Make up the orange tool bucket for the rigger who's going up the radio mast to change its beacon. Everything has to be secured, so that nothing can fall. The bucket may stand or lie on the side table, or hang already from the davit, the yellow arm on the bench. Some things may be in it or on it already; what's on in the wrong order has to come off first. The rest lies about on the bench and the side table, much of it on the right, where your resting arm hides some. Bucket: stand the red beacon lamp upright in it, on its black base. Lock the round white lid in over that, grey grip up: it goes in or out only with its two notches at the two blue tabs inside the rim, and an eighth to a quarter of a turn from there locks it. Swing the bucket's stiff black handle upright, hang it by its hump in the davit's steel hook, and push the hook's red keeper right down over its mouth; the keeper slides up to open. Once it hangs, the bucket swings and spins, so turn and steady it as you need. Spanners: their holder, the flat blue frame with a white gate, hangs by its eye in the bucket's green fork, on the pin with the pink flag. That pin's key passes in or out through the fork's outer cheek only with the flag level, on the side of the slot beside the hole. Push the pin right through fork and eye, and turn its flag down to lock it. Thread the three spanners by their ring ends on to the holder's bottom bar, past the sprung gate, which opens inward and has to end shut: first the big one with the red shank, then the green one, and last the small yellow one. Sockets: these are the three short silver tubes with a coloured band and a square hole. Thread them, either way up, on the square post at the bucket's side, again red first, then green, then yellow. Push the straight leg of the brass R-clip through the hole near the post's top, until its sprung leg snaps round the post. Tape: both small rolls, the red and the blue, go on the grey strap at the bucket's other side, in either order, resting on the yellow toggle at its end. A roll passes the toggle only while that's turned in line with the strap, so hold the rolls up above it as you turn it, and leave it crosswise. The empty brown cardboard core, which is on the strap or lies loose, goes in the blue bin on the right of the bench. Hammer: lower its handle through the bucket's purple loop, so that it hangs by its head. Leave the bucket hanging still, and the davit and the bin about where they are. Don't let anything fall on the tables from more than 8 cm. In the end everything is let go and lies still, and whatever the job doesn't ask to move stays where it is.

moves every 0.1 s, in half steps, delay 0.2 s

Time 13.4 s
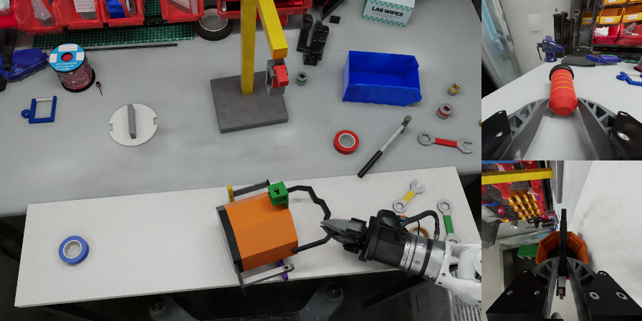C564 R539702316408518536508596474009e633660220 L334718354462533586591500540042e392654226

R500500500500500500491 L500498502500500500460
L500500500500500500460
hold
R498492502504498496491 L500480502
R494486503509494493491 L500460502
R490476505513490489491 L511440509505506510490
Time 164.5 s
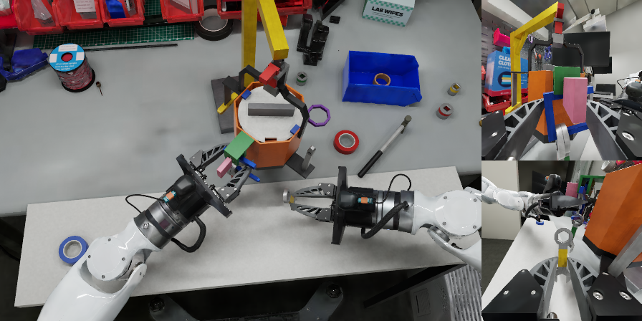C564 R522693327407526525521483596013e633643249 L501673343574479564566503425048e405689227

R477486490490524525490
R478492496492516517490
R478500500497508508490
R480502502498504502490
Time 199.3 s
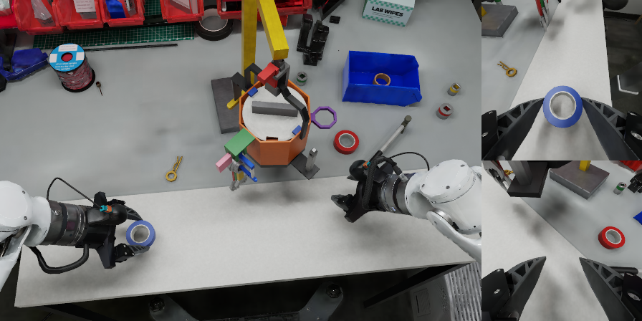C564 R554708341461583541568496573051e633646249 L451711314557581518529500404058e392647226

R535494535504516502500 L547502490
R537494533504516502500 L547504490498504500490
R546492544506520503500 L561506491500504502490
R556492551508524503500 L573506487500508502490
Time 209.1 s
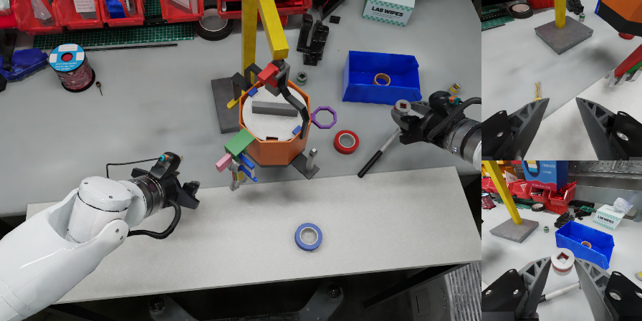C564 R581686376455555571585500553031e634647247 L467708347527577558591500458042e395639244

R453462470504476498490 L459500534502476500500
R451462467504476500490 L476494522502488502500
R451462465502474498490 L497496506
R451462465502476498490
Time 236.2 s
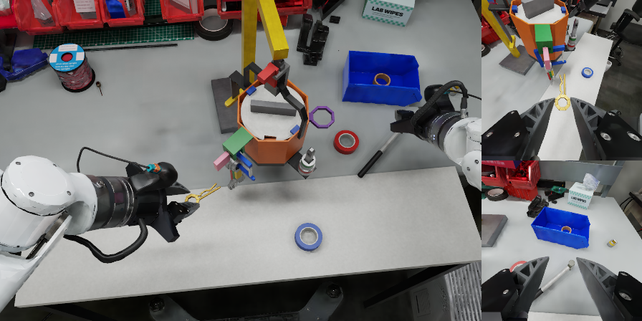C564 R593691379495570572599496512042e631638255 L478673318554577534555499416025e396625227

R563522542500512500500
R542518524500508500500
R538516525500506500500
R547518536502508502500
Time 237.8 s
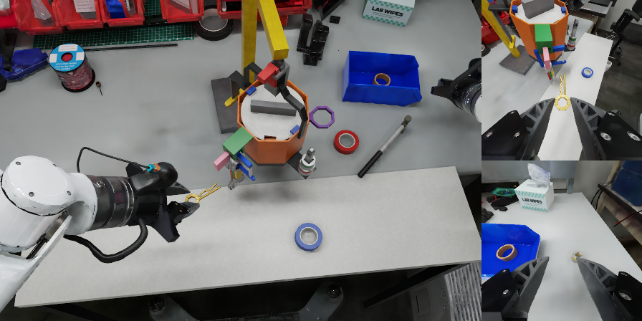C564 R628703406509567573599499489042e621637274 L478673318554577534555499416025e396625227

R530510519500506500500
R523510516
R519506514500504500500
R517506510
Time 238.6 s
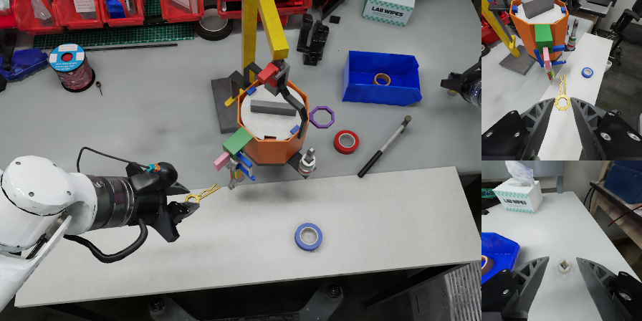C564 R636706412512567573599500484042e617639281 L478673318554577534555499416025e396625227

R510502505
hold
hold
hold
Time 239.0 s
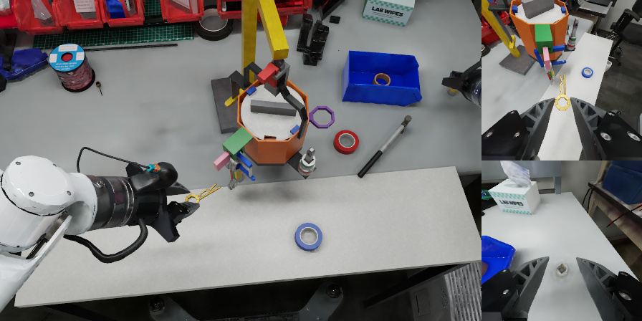C564 R637706413513566574599500483042e616641282 L478673318554577534555499416025e396625227

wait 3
R500522500504504500500
R498538500506506499500
R492546497504504498500
R492536499506502501500
R496522498
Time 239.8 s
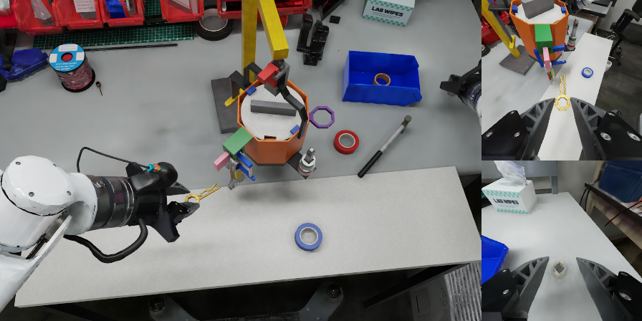C564 R637712413516563576598500480042e616643281 L478673318554577534555499416025e396625227

R498518498502502500500
R498516502
R494520499
R496516502502500500500
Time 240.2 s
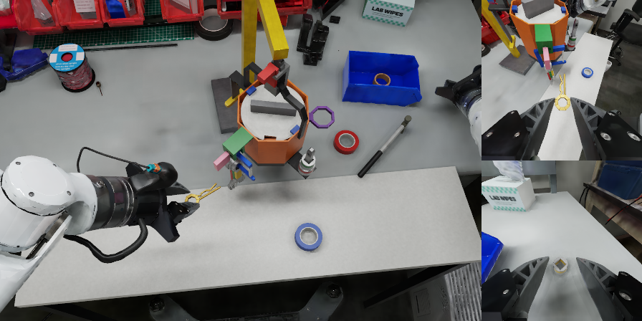C564 R638716413517561577598500478042e617645281 L478673318554577534555499416025e396625227

R498514502
R498516500502502500500
R496512502
R494508501
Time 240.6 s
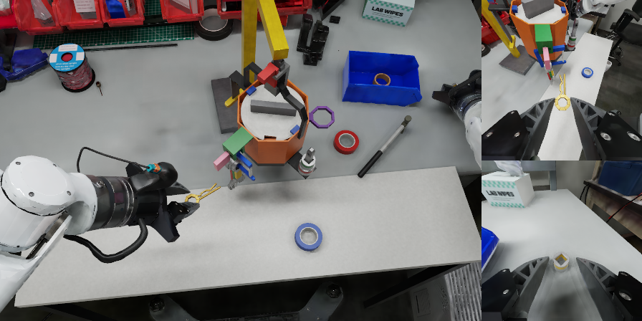C564 R638719413518560578597500477042e617646281 L478673318554577534555499416025e396625227

R494502501
hold
hold
hold
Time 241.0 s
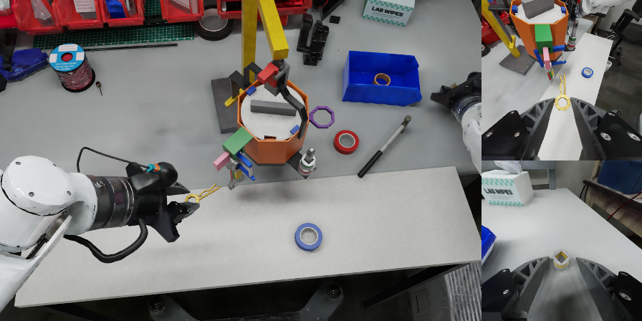C564 R637720413518560578597501477042e616647282 L478673318554577534555499416025e396625227

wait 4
R500500500500500500460
R500500500500500500460
R500500500500500500473
R500500500500500500478
R500500500500500500478
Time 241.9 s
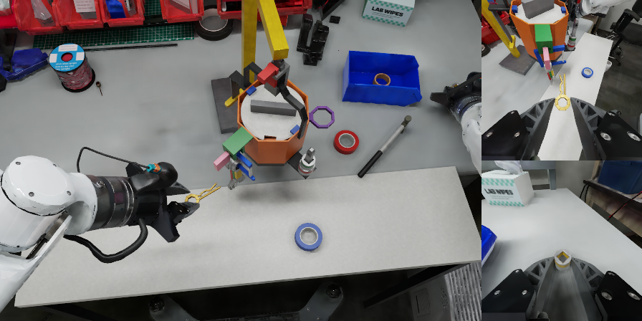C564 R637720413518560578597501477022e617646281 L478673318554577534555499416025e396625227

R500500500500500500478
R498476500
R496452498
R474436482502486498490
R447432465502472498490
R439448458500470500490
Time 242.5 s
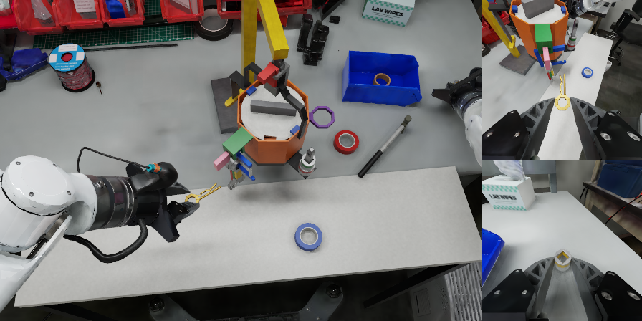C564 R635712411516560579598499481022e619644278 L478673318554577534555499416025e396625227

R439460464502472500490
R447472467502476500490
R449474463500476500490
R447470461500474498490
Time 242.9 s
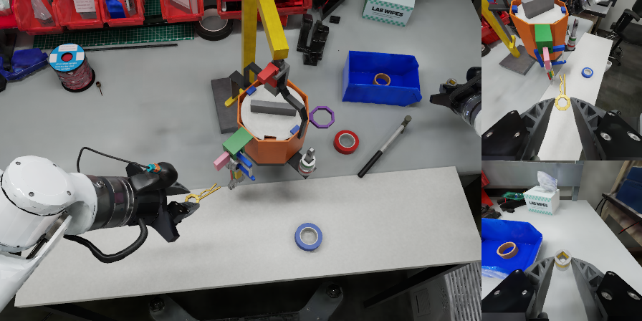C564 R621703402498560580600499504022e626641266 L478673318554577534555499416025e396625227

R451470465500478498490
R449472465500478500490
R445470463502474500490e515516465
R453472466502476500490e513516471
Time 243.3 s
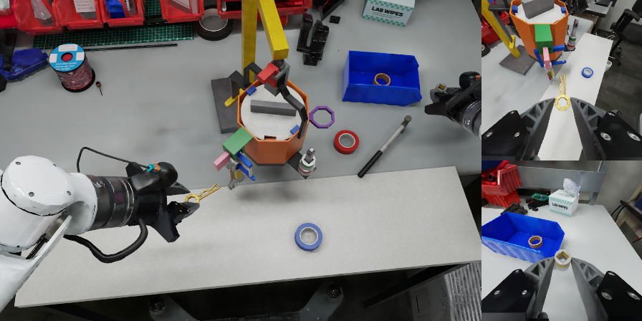C564 R612698396486560579598497519022e630641260 L478673318554577534555499416025e396625227

R451472467500476500490
R447472463500474498490
R451468467502478500490
R451470465502478500490
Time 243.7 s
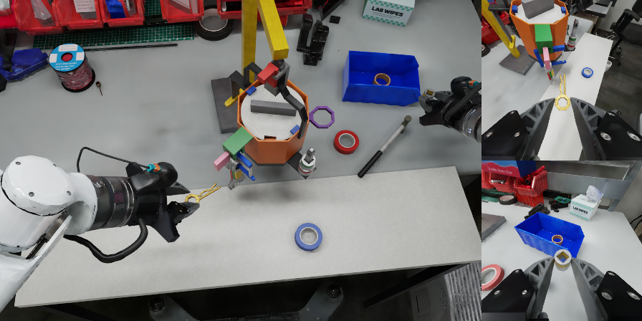C564 R601693388472560575593496538022e632643255 L478673318554577534555499416025e396625227

R447468463502474498490
R453470466500476500490
R453470466500476500490
R451470463502476498490
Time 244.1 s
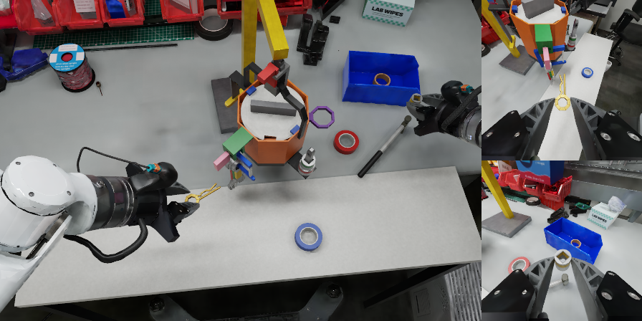C564 R590687381460560569585495553022e633643251 L478673318554577534555499416025e396625227

R453470468502478498490
R451470465500476500490
R449470463500474498490
R453470468502476498490
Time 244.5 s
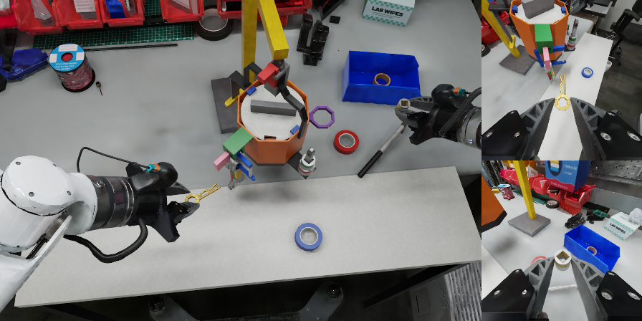C564 R579681372447560560572495569022e633643251 L478673318554577534555499416025e396625227

R451470467502476498490
R447470463500476498490
R449470465502476498490
R451470467502476498490
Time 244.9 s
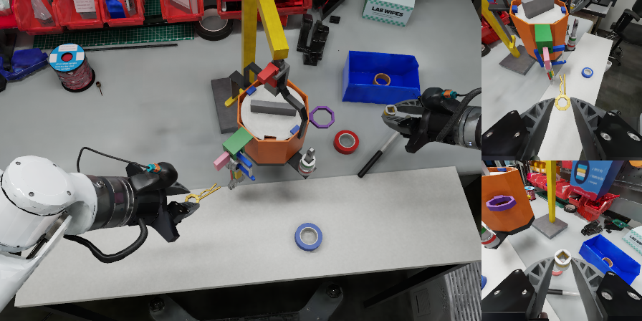C564 R569676366439560551560494580022e632642252 L478673318554577534555499416025e396625227

R449472465500474498490
R453472468500476498490e494498518
R457472468502478498490e494500518
R451472463500476500490
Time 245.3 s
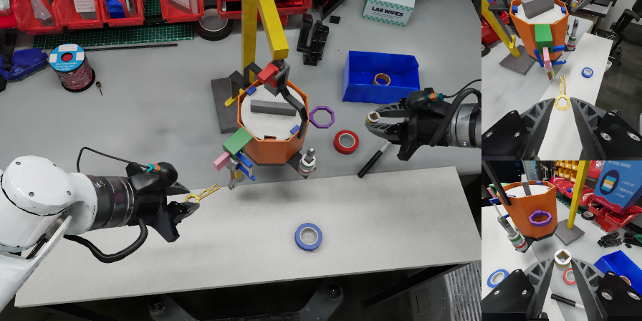C564 R558669357431561538543492590022e631639255 L478673318554577534555499416025e396625227

R451476465500476498490
R453474468502476498490
R451470465502476498490
R455472468500478498490
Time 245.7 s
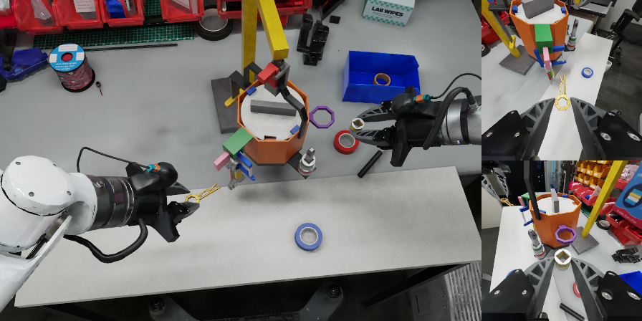C564 R548665350426561527528492596022e630637258 L478673318554577534555499416025e396625227

R455476470500478498490
R456480474500480500490
R462482477500482500490
R472488481502486498490
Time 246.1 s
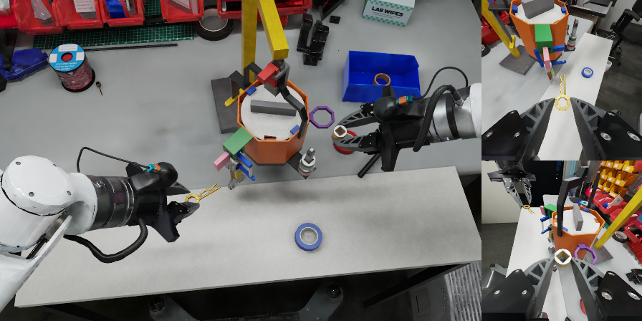C564 R538660343423562514511491599022e627634263 L478673318554577534555499416025e396625227

R477500490502492498490
R480510496
R482514498498498500490
R486512497
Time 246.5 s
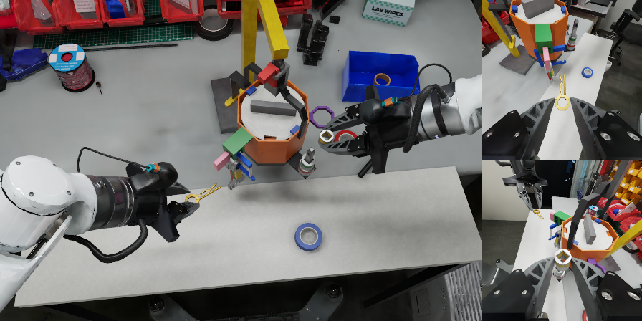C564 R532659341423563510505490599022e625632266 L478673318554577534555499416025e396625227

R488512497500498500490
R488512497
R488512497
R490512499498498500490
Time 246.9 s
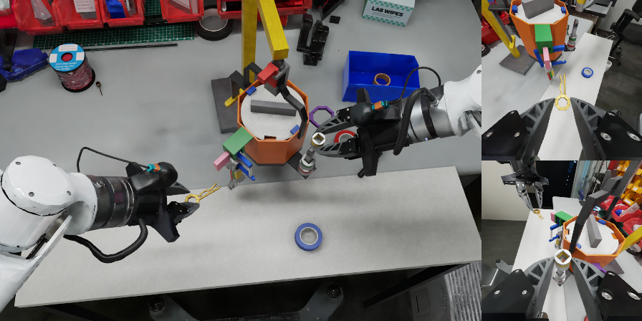C564 R530661340422562509504490599022e625632266 L478673318554577534555499416025e396625227

R494508499
R500506500
hold
hold
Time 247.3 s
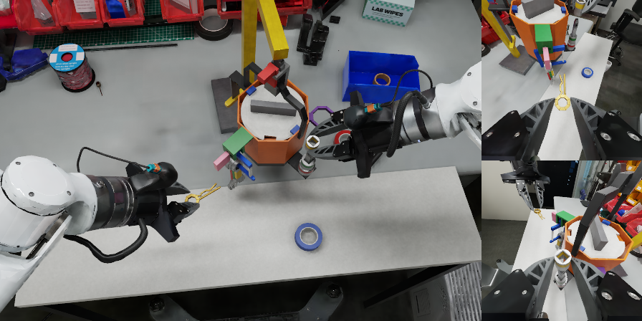C564 R529662340422562508502490600022e624632267 L478673318554577534555499416025e396625227

hold
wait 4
R502506500
R502512500500500498490
R500518500
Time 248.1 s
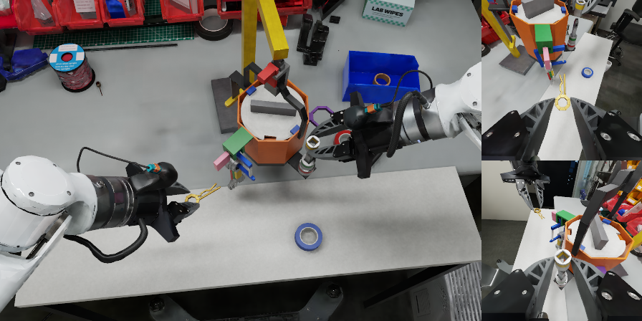C564 R529663340422563508503491600022e625632267 L478673318554577534555499416025e396625227

R498522500
R500524502
R500524502
R500524502
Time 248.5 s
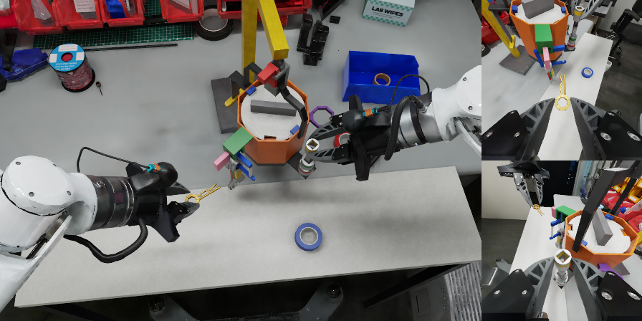C564 R529667340423563508503491600022e625633267 L478673318554577534555499416025e396625227

R500526500
R500526500
R500522500
R500518502
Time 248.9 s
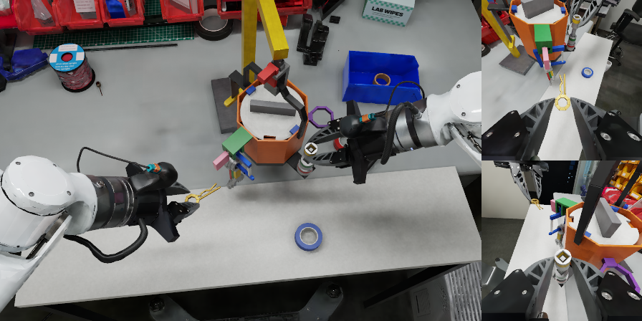C564 R529672341423563508503491600022e625634267 L478673318554577534555499416025e396625227

R500516502
R500516500
R500516500
R500514500
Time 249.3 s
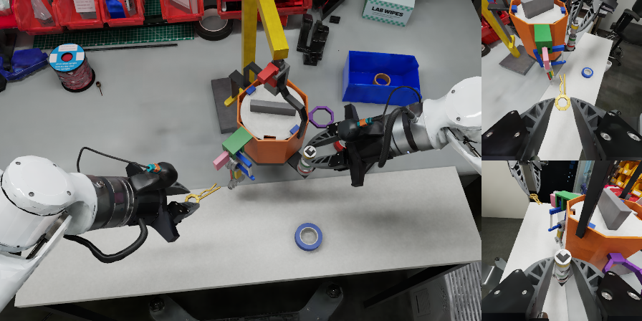C564 R529675341423563508503491600022e625635267 L478673318554577534555499416025e396625227

R500508500
hold
hold
hold
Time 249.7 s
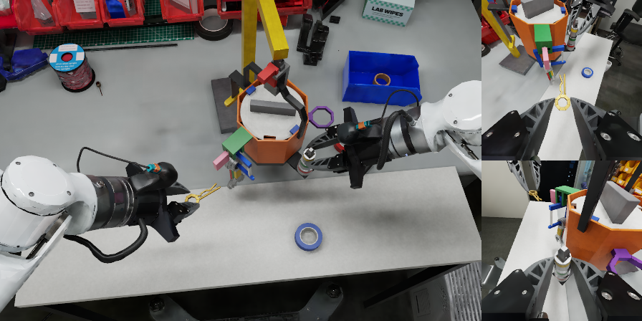C564 R529677341423563508503491600022e625635267 L478673318554577534555499416025e396625227

R500500500500500500519
R500500500500500500519
R500500500500500500515
hold
hold
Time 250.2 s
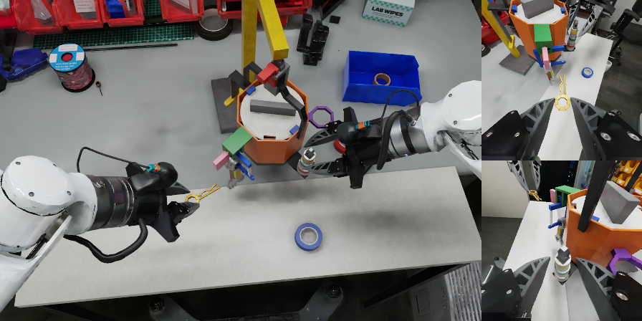C564 R529677341423563508503491600040e625636267 L478673318554577534555499416025e396625227

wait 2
R500514502
R500524504500500502500
R500526502500500504500
R500516500
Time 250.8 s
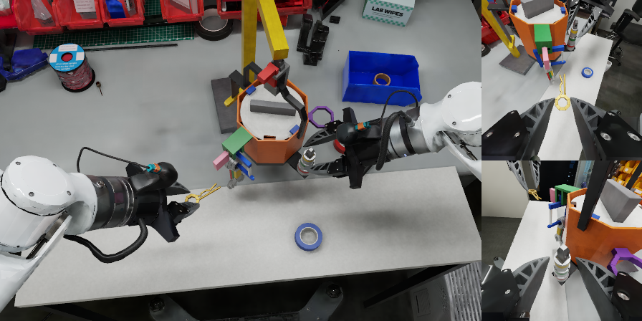C564 R529679342422563508502490600040e625636267 L478673318554577534555499416025e396625227

R500512500
R498512502
R498516502500500502500
R500516502
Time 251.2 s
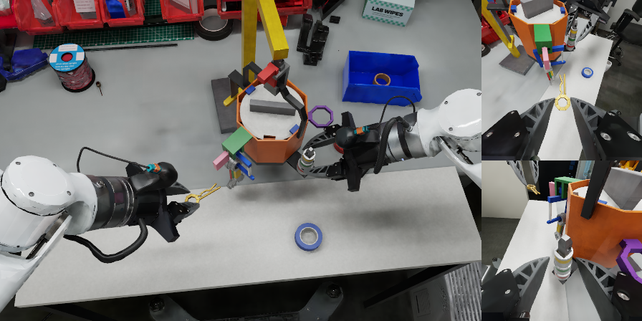C564 R529682342422561508503490599040e626637267 L478673318554577534555499416025e396625227

R500516502500498502500
R500510502
R502506502
hold
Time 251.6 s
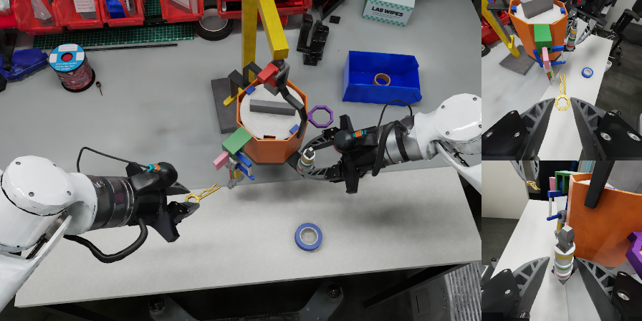C564 R529685342421560507502490599040e626638268 L478673318554577534555499416025e396625227

hold
hold
R500500500500500500460
R500500500500500500460
R500500500500500500474
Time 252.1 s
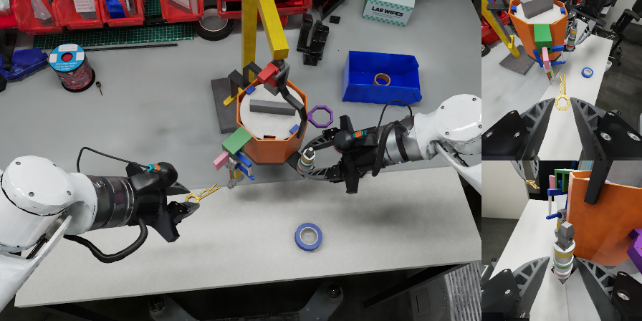C564 R529685342421560508502490599027e626638268 L478673318554577534555499416025e396625227

R500500500500500500474
R500500500500500500474
R493500493500514500490
R487500487500526500490
R480500474500526500490 L525502508504506496490
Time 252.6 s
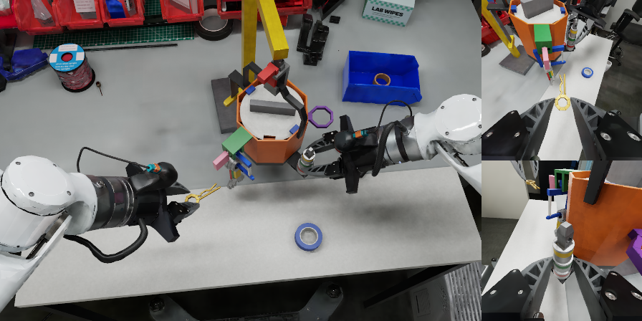C564 R529685343421560512507490599027e627639266 L478673318554577534555499416025e397624228

R478498476500526500490 L549502518507510495490e518454518
R480498478500524500490 L559510519506512497490e525444530
R482498480500520500490 L558510523508514499490
R485498483500516500490 L557512519506514497490
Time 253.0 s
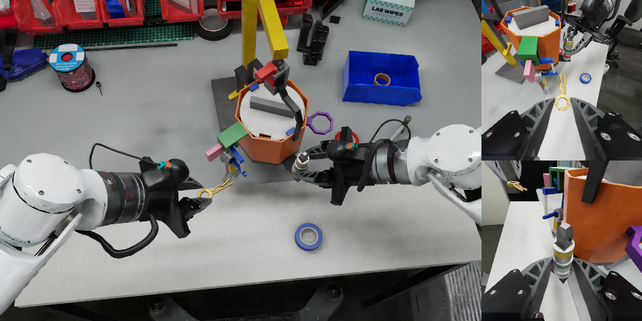C564 R525685340426560529530490595027e630641258 L488672322560572535548502412025e399618232

R491498489500508500490 L545512518502508498490
R495500493 L537510515
L531506513500504500490
L523506508
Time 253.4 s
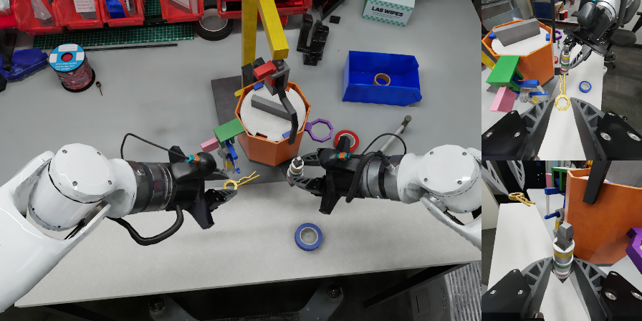C564 R524685338427560533535490593027e631642256 L497673326563570533544504410025e403613238

L519504508
L517502508
L513502507
L513500507
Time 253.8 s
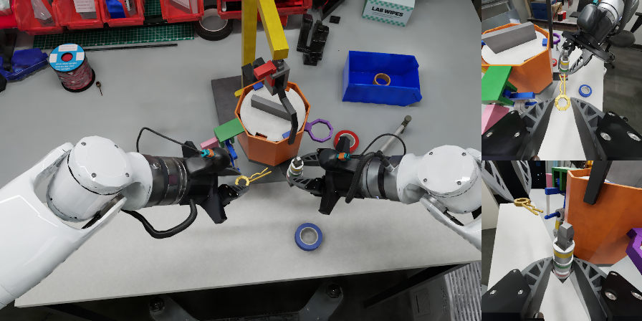C564 R524685338427560533535490593027e631642256 L502673328564570532542504409025e406609242

L513500507
L513500507502500500490
L510500505
L504502500
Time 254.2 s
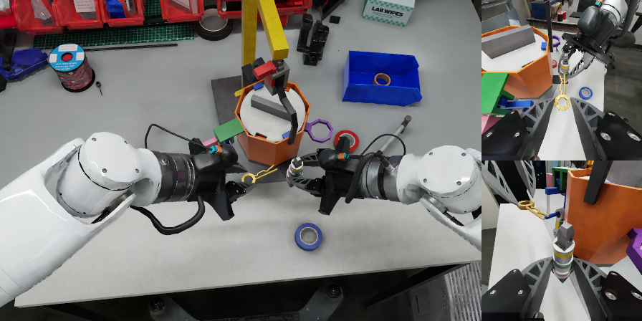C564 R524685338427560533535490593027e631642256 L504673329564569533542504409025e407608243

L502502500
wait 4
L508498501504500504490
L516496501507498507490
L516496499507498509490
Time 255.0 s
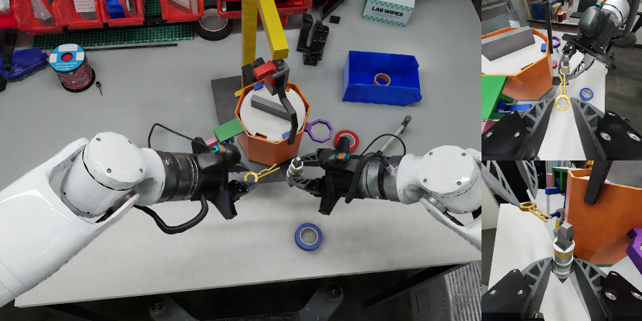C564 R524685338427560533535490593027e631642256 L506673330563570535543507410025e409607244

L508498499503500506490
L508498499503500506490
L510498501505498507490
L514496499507498507490
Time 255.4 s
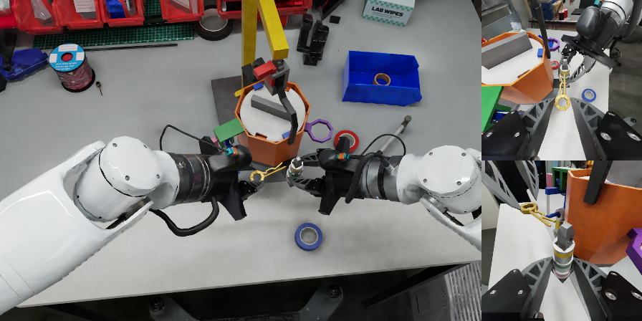C564 R524685338427560533535490593027e631642256 L507672330560571537543511410025e410605245

L512498499505498507490
L506500499
hold
hold
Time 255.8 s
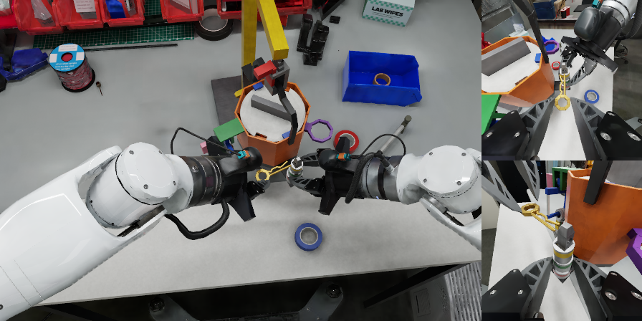C564 R524685338427560533535490593027e631642256 L510672330557572541544516411025e412603245

hold
L502500502500498502490
L504500504498496502490
L510498505
L513498507
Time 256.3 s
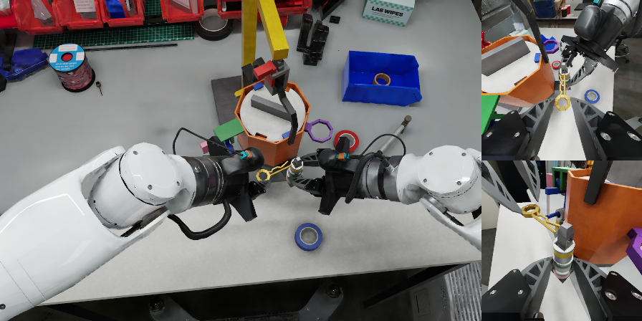C564 R524685338427560533535490593027e631642256 L510672330556572541545515412025e413602245

L515500507
L515500509
L517500510
L519500510
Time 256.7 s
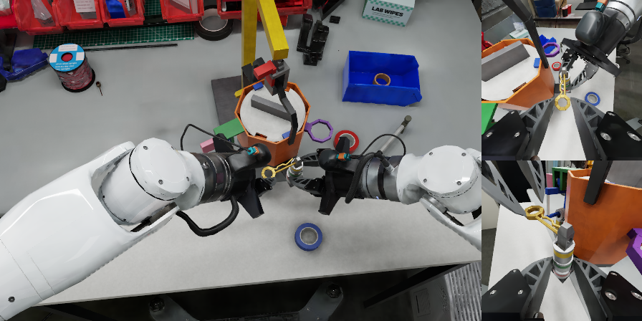C564 R524685338427560533535490593027e631642256 L513671332555573541545515412025e416600248

L521500510
L519500510
L515500507
L514500505
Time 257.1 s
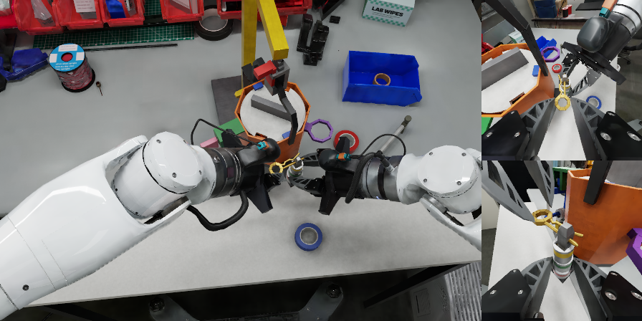C564 R524685338427560533535490593027e631642256 L517671333555573541545515412025e419599250

L515500507
L515500507
L512500505
L506500503
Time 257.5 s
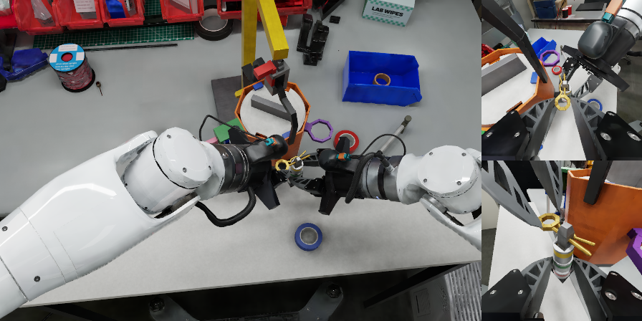C564 R524685338427560533535490593027e631642256 L519671335555573541545515412025e421598252

hold
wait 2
R500500500500500500514 L502500500500500500514
R500500500500500500511 L502500500500500500506
R500498500500500500509
